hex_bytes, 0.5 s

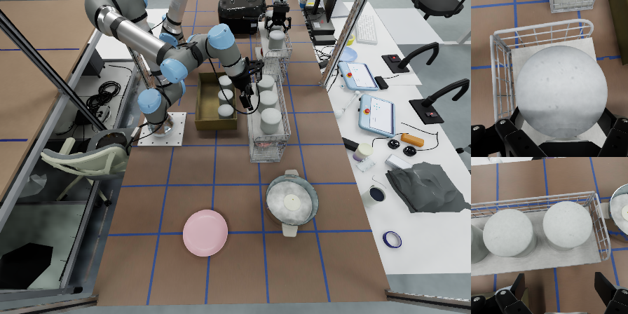R 66 672 651, 37 93 -3, -7 0 -100, 87. L 244 756 1264, -3 93 -38, -100 0 7, 87. Camera 1008, -1 87 49, 100 1 0

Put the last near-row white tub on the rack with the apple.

80080080080080080000179B805721800800800000
